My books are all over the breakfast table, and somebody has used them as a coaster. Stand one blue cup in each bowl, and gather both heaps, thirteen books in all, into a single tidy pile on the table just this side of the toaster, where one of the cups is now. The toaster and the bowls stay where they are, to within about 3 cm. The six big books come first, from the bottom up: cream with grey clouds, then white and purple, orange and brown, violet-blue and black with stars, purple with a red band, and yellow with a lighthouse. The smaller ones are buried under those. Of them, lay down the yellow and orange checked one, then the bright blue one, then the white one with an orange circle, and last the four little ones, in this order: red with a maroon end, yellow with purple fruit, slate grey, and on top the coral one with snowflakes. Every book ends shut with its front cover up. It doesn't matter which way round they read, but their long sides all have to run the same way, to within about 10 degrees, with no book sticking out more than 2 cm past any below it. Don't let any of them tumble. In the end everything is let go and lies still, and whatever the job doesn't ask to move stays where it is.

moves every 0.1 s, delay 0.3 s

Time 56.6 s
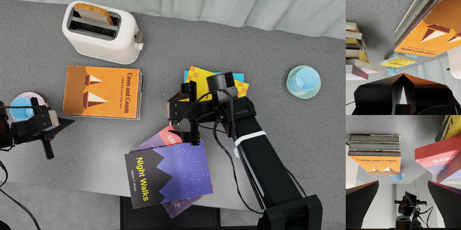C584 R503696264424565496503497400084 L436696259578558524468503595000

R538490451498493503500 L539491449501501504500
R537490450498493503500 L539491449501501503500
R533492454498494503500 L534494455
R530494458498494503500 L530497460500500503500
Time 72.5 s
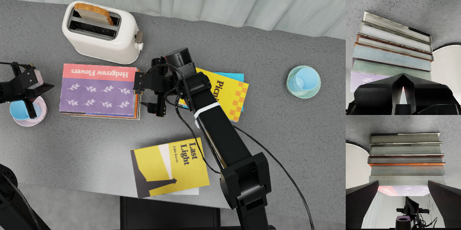C584 R478711290430572505492499400084 L410711292566570526462501593000

R497504496498498502500
R498503497
R499501498
hold
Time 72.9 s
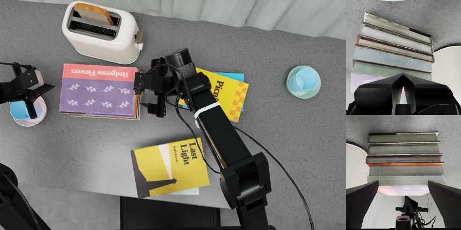C584 R478712289429571503493498400084 L411712292567570526463501593000

hold
hold
R502490498 L502490498
R504480496 L504480495
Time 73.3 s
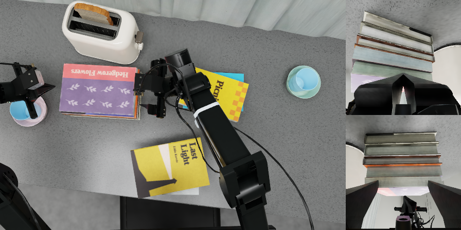C584 R477712289429570502494497400084 L411712292567570526463501593000

R518478483501498500500 L519478477
R530483469501496500500 L532481461501502500500
R542493460500495500500 L542489451502503501500
R546496458501494500500 L545493447502502501500
R547497456501493501500 L546494446502502501500
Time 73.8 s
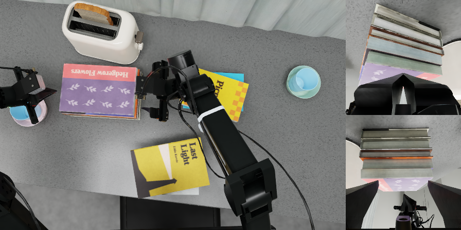C584 R483706282429570499497496400084 L418707283568569524464503593000

R546496454501493501500 L545494447503502501500
R546497453500493501500 L546494446502502501500
R545497452500493500500 L546494446
R545498451500492500500 L547494446502501501500
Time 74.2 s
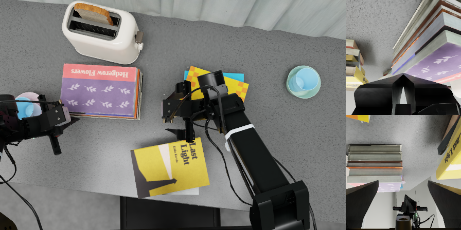C584 R501705265429570494504495400084 L437705261569569521469503595000

R545497450500492500500 L546495446
R542498453500493501500 L542497451502500502500
R539498455500493501500 L538498456501500502500
R525508469501495500500 L523508475
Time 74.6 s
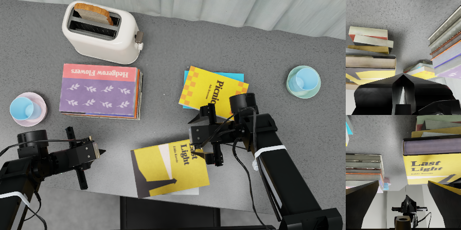C584 R519704248429570489512496401084 L457703237570569518473502596000

R514517481500496500500 L511517490501497501500
R506515491 L501513501502497502500
R504507495 L499503505503498502500
R502501497 L498499506503498501500
